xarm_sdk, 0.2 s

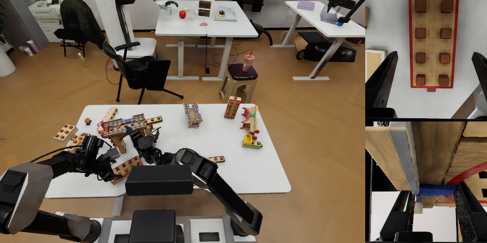R 372 172 169, 77 64 -3, -2 -2 -100, 39. L 229 228 71, 26 -41 -87, -85 -53 0, 84. Camera -86 -54 804, 62 -4 -78, -4 -100 1
right.set_servo_cartesian([372.0, 171.8, 169.0, -91.9, -0.1, -50.1])
right.set_gripper_position(349)
left.set_servo_cartesian([229.2, 228.0, 70.5, -179.7, -29.3, -57.8])
left.set_gripper_position(754)

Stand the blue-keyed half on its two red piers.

right.set_servo_cartesian([370.2, 171.8, 181.0, -90.2, 0.4, -50.0])
right.set_gripper_position(0)
left.set_servo_cartesian([229.0, 227.7, 70.3, -179.7, -29.3, -57.9])
left.set_gripper_position(759)
